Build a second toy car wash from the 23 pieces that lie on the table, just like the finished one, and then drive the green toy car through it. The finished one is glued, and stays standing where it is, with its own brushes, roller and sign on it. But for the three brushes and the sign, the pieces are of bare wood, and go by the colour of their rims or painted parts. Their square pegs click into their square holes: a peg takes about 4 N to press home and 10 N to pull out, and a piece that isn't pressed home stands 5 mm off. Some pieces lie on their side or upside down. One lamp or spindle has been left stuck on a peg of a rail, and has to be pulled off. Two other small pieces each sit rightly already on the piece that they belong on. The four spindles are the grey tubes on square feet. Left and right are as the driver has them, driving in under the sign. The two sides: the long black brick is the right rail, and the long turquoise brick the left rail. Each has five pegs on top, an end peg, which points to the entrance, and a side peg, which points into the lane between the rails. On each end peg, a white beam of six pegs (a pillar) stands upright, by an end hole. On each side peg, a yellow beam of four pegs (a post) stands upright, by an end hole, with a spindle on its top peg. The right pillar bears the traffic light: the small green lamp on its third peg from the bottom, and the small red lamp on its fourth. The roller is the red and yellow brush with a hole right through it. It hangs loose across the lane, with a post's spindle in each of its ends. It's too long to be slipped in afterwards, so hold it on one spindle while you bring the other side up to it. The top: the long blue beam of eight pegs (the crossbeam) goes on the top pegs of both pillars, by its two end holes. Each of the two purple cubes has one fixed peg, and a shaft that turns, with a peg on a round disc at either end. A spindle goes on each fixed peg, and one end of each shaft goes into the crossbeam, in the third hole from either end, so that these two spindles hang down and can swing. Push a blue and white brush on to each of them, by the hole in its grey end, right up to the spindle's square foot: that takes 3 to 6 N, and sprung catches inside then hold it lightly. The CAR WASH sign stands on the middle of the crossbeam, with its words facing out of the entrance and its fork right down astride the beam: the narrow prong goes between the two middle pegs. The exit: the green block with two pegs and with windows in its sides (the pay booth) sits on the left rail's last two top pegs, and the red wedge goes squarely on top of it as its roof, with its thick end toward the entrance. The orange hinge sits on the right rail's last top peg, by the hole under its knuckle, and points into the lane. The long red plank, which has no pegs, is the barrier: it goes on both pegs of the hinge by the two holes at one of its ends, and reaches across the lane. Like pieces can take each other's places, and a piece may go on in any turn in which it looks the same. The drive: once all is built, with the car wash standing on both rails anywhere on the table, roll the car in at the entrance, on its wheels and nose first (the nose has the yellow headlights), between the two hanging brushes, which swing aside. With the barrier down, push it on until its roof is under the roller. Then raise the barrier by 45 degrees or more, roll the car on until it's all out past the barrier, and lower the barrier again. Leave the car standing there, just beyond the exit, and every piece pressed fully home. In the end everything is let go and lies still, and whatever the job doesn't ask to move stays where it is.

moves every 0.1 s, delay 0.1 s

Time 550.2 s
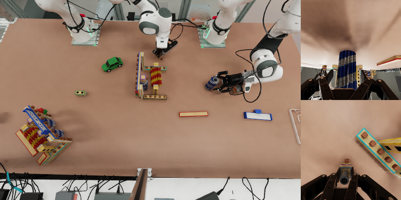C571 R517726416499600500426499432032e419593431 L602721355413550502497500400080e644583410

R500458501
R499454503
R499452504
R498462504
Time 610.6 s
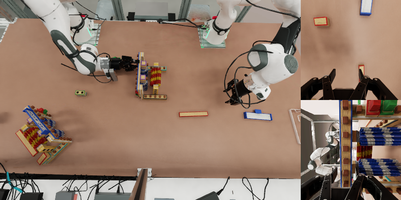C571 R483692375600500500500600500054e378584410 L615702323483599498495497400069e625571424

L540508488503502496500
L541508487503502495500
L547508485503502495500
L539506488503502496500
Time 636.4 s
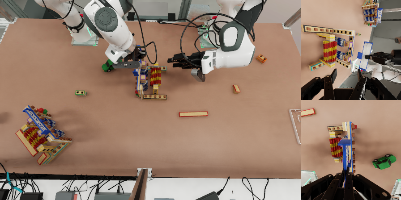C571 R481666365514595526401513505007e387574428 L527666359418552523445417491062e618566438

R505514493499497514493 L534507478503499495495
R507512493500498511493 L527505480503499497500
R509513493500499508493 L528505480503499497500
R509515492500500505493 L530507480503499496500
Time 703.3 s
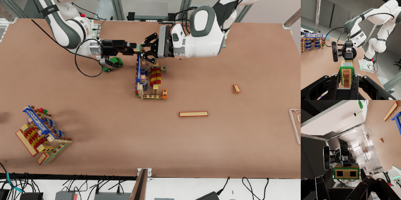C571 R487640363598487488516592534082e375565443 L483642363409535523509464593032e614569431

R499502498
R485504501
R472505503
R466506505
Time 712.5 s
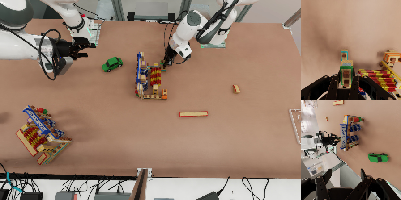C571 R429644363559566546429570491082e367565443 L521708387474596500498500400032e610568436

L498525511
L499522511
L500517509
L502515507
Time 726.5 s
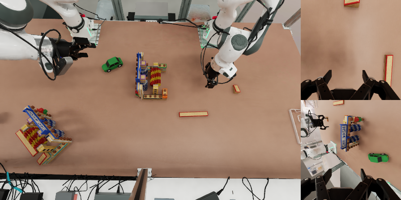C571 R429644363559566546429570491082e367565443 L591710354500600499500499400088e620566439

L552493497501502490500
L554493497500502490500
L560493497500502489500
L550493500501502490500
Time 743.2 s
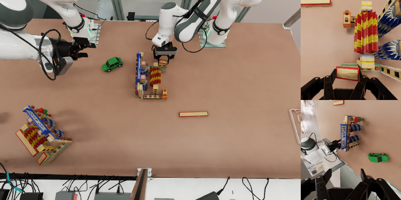C571 R429644363559566546429570491082e367565443 L521712390500597474400500499063e606571432

L495509501504503500490
L494508502504503499490
L495507502503503499490
L495507502503503499490
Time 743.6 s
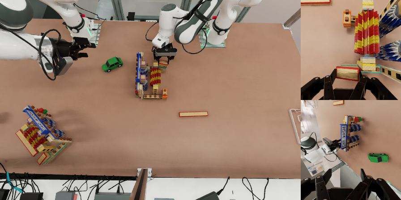C571 R429644363559566546429570491082e367565443 L521713389500597476400500499063e606571430

L495507502503503500490
L496506502503502500490
L497505501
L497504501
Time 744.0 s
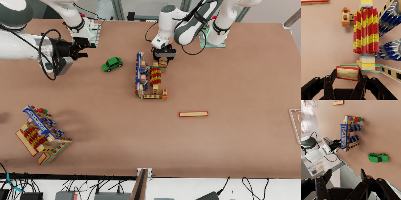C571 R429644363559566546429570491082e367565443 L521714390500597477400500501063e605572429

L498503501
L498502501
L499502501
hold
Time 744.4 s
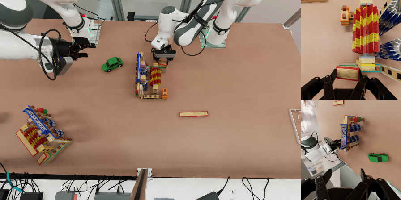C571 R429644363559566546429570491082e367565443 L520715390500598478400500501063e605573428

hold
L500501500
L500501500
hold
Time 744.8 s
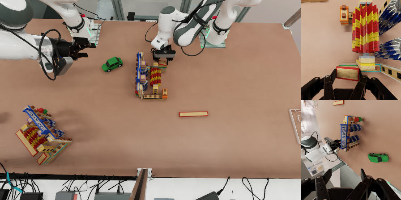C571 R429644363559566546429570491082e367565443 L520715390500598478400500502063e605573427

L500501501
L500501501
L500502501
hold
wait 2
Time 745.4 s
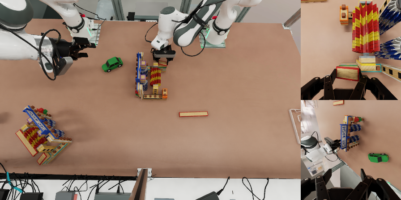C571 R429644363559566546429570491082e367565443 L520716390500598478400501502063e605573427

L499501500
L499501500
L499501501
L499502501
hold
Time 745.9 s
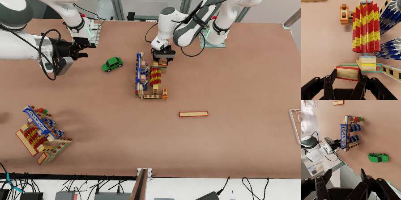C571 R429644363559566546429570491082e367565443 L520716390500598478400500502063e605573427

hold
L500501500
L500502500
L500503500
L500505500
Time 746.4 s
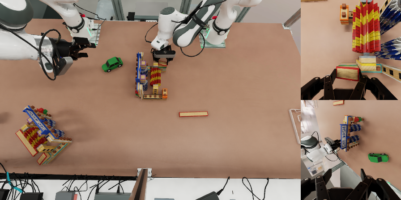C571 R429644363559566546429570491082e367565443 L520717390500598478400500502063e604574426

L500505500
L500504500
L500503500
hold
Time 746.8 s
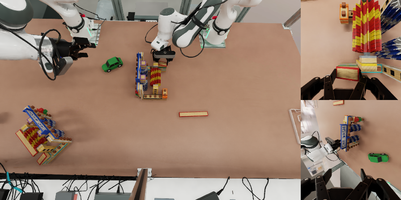C571 R429644363559566546429570491082e367565443 L520718390500598478400500501063e604574425

hold
hold
L502504502
L503509504502500499490
L505513507
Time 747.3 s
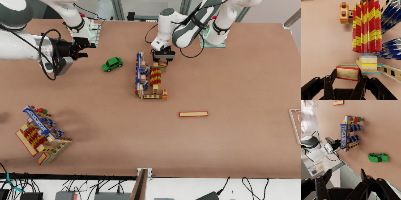C571 R429644363559566546429570491082e367565443 L520718390500597478400500501063e604574425

L507516509504500499490
L508520510505500498490
L510523512506500498490
L510521512505500498490
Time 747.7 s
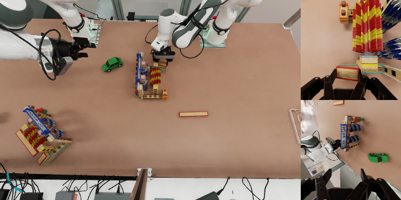C571 R429644363559566546429570491082e367565443 L520719390500598478400500502063e604575425

L509520512505500498490
L509519512505500498490
L509519512505499498490
L509519512505499498490
L509519512505499498490
L509519512505499498490
L509519512505499498490
L507514509504500498490
L504509505502500499490
L502504502501500499490
L500499499500500500490
L500499499
hold
L500499499500500500524
L500499499500500500524
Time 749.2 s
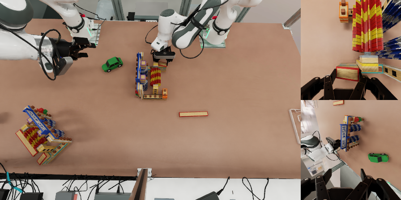C571 R429644363559566546429570491082e367565443 L520719390500598478400500502063e603575424

L500499499500500500524
L499499500500500500519
L499499500500500500506
L499499501
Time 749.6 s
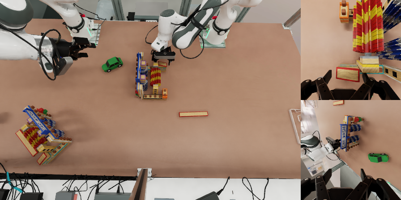C571 R429644363559566546429570491082e367565443 L520719390500598478400500501087e604575425

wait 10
R503510504501504506500 L500484504
R505520508502508512500 L500470507
R506521509501508512500 L501467507
R509524510500509513500 L510458498498496501500
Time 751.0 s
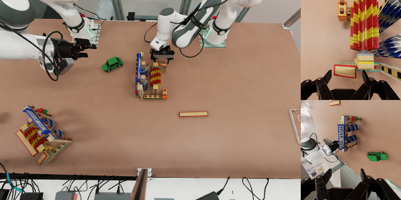C571 R430647363556569545424564496082e368565443 L517715392498598481400498501087e604573428

R510525511499509514500 L520454492498492501500
R511525512498510515500 L528451488499488501500
R508518511497508511500 L529463489498491500500
R507518513497508511500 L531464486497491499500
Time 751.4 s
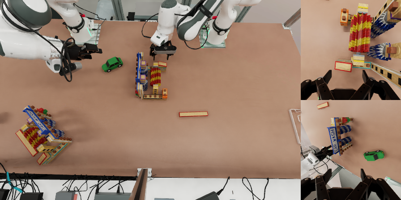C571 R434654364550575543416554503082e369565444 L517703390495598483401493491087e607568439

R505519513497510512500 L532465487498490500500
R505522513497511513500 L532461485499488501500
R504518513496509510500 L529469486498491500500
R503518515496509511500 L532470481498490500500
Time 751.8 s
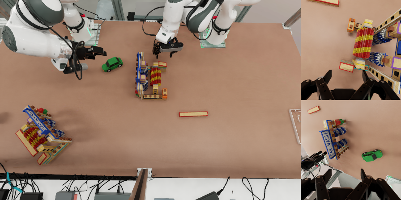C571 R436659365545580539411545510082e370564446 L521693386493598483402490480087e609565453

R502520516496510512500 L534471479499489500500
R501522517496511513500 L536470476501487502500
R500517515496509510500 L530477482501490501500
R499518516495509510500 L531482481502490501469
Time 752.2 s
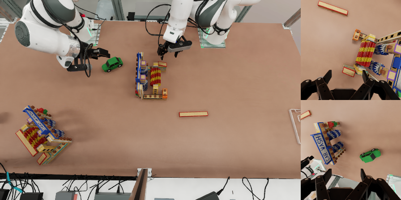C571 R438665368539585535408535517082e371564449 L529685378493598482406487468087e610564461

R498519517495510511500 L532487479503490502469
R498522518495512513500 L536489474504488503470
R498517517495509510500 L530492479503491502486
R497517517495509510500 L531494477503490502500
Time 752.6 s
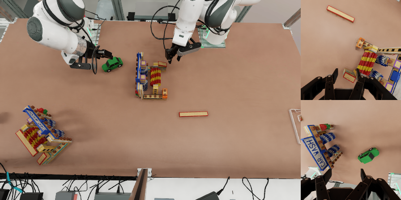C571 R439670371533589531407526525082e372564452 L536682371492598483411485458057e611564463

R495518517494510511500 L531496476504489503500
R495521518494512512500 L534497471504488504500
R495517516494510510500 L528498477504491503500
R494517518494510510500 L528499476504490503500
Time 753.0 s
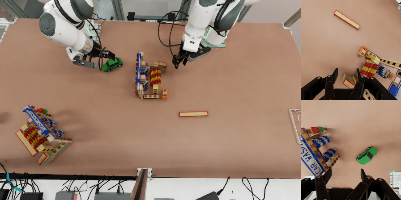C571 R440675374526593526407517534082e373563454 L545681362491598483417483447057e612564461

R493517518493511510500 L526500475505490504500
R492519519493512511500 L528501470506488505500
R492515516493509509500 L522502476506490505500
R491516517493509509500 L522503474507489505500
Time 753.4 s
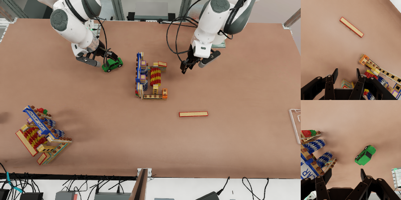C571 R441681377520596522410509542082e374563457 L553680354490598483423482439057e613564458

R490516517492511510500 L522503473507489505500
R490519518492512511500 L525502468508487506500
R490514516493509509500 L520502475507489505500
R490515517492510509500 L520502474507488505500
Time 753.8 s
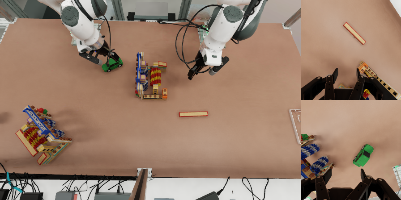C571 R441686381513598517414503551082e375563459 L561680345488598485431481430057e615564452

R488515517491511509500 L521503473507487505500
R487518518491512510500 L525502469507486505500
R487513516492509508500 L520502475506489504500
R486513516491510508500 L522502473507489504500
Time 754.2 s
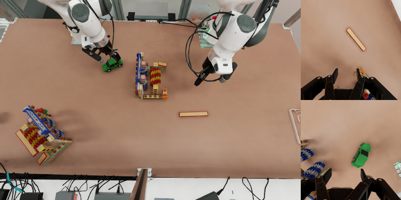C571 R441691386505599512420497560082e377563461 L569680336486598487441481421057e617565445

R484513516490511508500 L524503471507487504500
R483515518489512510500 L528502467507486505500
R483511515491509508500 L523502474506489504500
R482511515490509508500 L523508473506489503500
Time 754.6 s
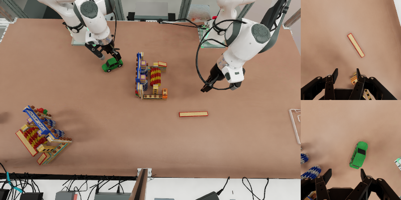C571 R440695390499600507426494567082e377563463 L575680328483598489451482415057e620566439

R481511513489511508500 L523513472507488503500
R479514515488512509500 L526517468507486503500
R480511511490509507500 L522515475506490502500
R480512510490509508500 L520524477506490502500
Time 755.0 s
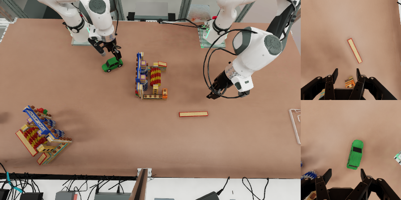C571 R440699396493600503434493575082e379564466 L581683321480598491462484409057e623568432

R479513508489511508500 L518532480507489502500
R480516509487512509500 L519538480507487502500
R482513507489509507500 L515531483505490501500
R482515505489508506500 L514535482505489501500
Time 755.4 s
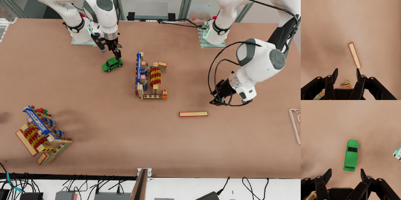C571 R438703400485599497442494581082e380564467 L586692316478597495473489404057e626572423

R482517502489509506500 L512538482504488502500
R482520500489510506500 L513543482505487502500
R485518500491508505500 L510535485503490501500
R487519500495505502500 L510537484504489501500
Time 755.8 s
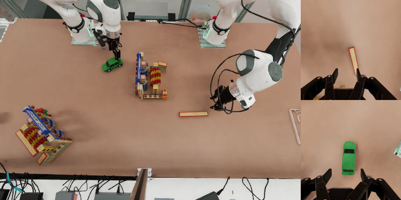C571 R436707401477597489450499587082e383565467 L590704313476597497485493401057e628577414

R489519499498502500500 L510538484504488501500
R489520498 L510539483504488501500
R489519500 L509532486503490501500
R491516502 L506530487503492501500
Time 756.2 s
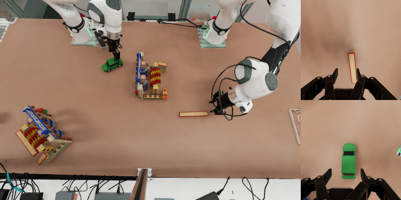C571 R434710399477596487451500587082e383565465 L592713310475597498495496400057e630582408

R492512504 L504526489503492500500
R493509504 L502522490503493500500
R493507503 L502520491502494500500
R492507502 L501515493501495500500
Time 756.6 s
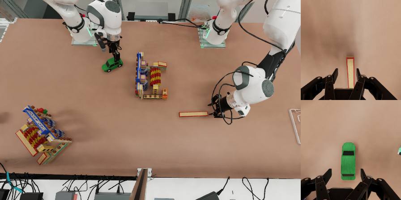C571 R435711400477597489452499587082e383565461 L593719308474597499501500400057e630586404

R492507502 L501513494501497500500
R492506502 L501512495
R493504501 L500512496
R496502500 L500512496
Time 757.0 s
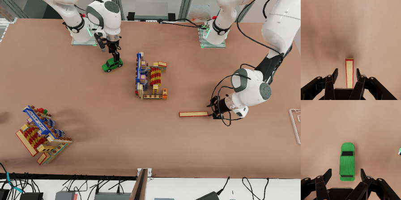C571 R433713401478597489451499587082e383565461 L592722308474596500503501400057e630588401

R498500498 L499513496
R499498498 L500510496
R500498498 L501507496
R500498499 L502505496
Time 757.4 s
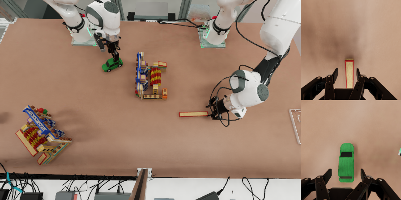C571 R433713400478597488452499587082e383565461 L591725308473596500503501400057e630590400

R500498499 L503503496
R500498499 L502503497
R500498499 L501502498
R500498499
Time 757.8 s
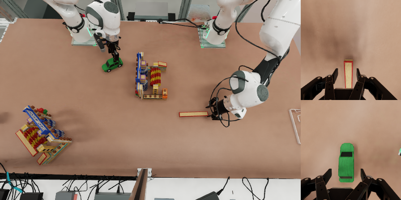C571 R433713400478597488452499587082e383565461 L592725307474596500504501400057e630590400

R500498499
R500498499
R500498499
hold
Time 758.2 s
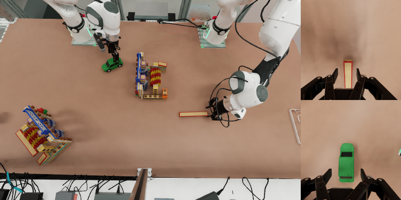C571 R432713400478597488452500587082e383565462 L592726307474597500504501400057e630591399

hold
hold
hold
hold
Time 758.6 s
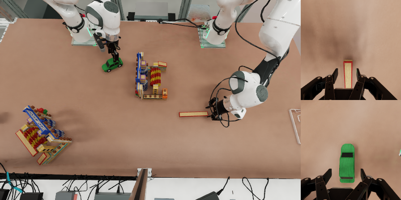C571 R433713400478597487452500587082e383565462 L592726307474597500504501400057e630591399

hold
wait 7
L499507500
L497512500
L496516499
